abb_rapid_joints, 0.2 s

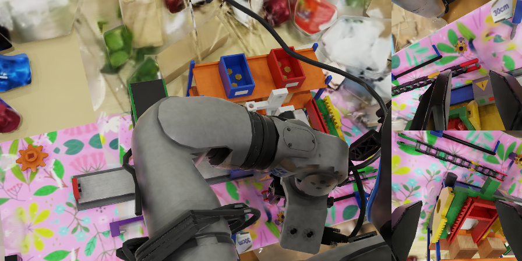R joints -110 -84 126 -16 -59 -44 3, 202 -191 130, 3 20 -98, -33 93 18, 70. L joints -95 17 -101 -8 18 -12 -63, 160 -54 87, 2 -4 -100, 45 89 -3, 36. Camera 20 194 715, 40 -21 -89, -28 -95 10
T_ROB_R: MoveAbsJ [-110.3,-84.5,126.4,-16.0,-59.5,-44.0,3.1], vmax, fine, tool0;
T_ROB_R: g_MoveTo 70.4;
T_ROB_L: MoveAbsJ [-95.3,16.6,-100.7,-8.0,17.7,-11.5,-62.7], vmax, fine, tool0;
T_ROB_L: g_MoveTo 36.2;

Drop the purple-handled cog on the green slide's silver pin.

T_ROB_R: MoveAbsJ [-110.0,-85.8,126.4,-16.3,-56.2,-43.6,4.9], vmax, fine, tool0;
T_ROB_R: g_MoveTo 70.1;
T_ROB_L: MoveAbsJ [-93.2,12.5,-101.5,-5.1,17.0,-7.5,-64.2], vmax, fine, tool0;
T_ROB_L: g_MoveTo 37.8;
